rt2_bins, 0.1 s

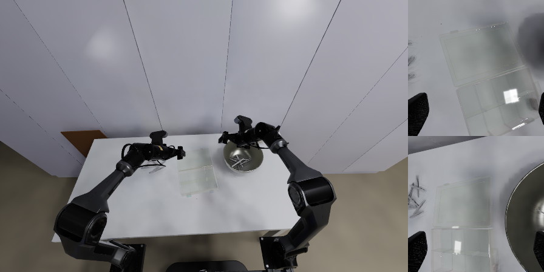R 418 -138 225, 37 48 -80, 8 -87 -49, 100. L 367 127 222, 44 -33 -84, -16 -94 29, 100. Camera -85 -7 913, 62 -1 -78, -4 -100 -1

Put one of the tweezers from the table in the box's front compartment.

0 128 126 126 123 128 130 0 131 132 127 131 129 128 0
